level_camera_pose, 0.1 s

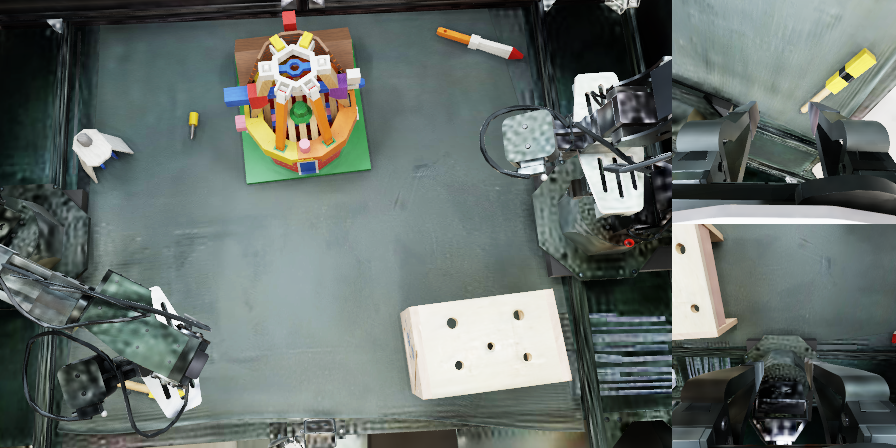R 285 622 208, -2 100 1, -6 -1 100, 37. L -234 756 8, -40 92 6, 35 21 -91, 41. Camera 901, 0 97 23, 100 0 0
R571655302498600501494499600037 L442689252460592506535521409041

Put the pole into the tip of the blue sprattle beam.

R570656302500600500495500600037 L446691244458591506517514402042
